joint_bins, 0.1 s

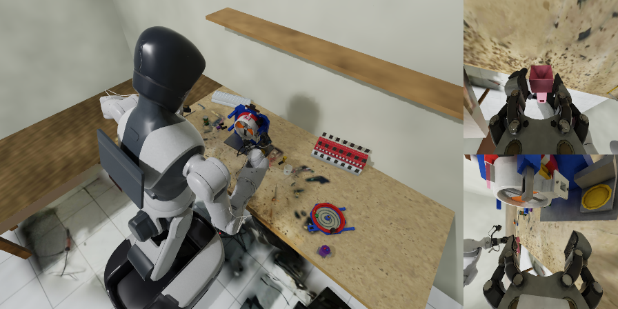R joints -79 -75 79 -106 -26 14 55, 454 -62 169, 55 69 -47, 11 -61 -78, 100. L joints 83 -26 -72 -111 13 46 -67, 319 365 97, 10 -4 -99, 39 -92 7, 47. Camera -269 -590 1164, 47 43 -77, 67 -74 0

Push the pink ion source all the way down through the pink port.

128 128 129 129 129 126 128 212 147 125 110 116 124 128 143 8
